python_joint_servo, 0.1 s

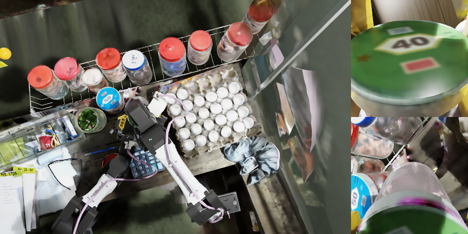R joints 23 112 102 -54 5 67, 445 -140 182, 44 10 -89, -63 -68 -39, 91. L joints -49 134 67 70 -17 21, 421 -99 135, 85 -53 5, -48 -80 -35, 83. Camera 350 -231 1235, 4 -1 -100, -24 -97 0
right.servo_j([0.397, 1.953, 1.783, -0.934, 0.079, 1.174])
right.gripper.move(0.091)
left.servo_j([-0.854, 2.333, 1.167, 1.216, -0.292, 0.374])
left.gripper.move(0.083)

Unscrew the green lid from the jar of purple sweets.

right.servo_j([0.409, 1.977, 1.833, -0.972, 0.094, 0.897])
right.gripper.move(0.051)
left.servo_j([-0.854, 2.333, 1.169, 1.226, -0.286, 0.380])
left.gripper.move(0.044)
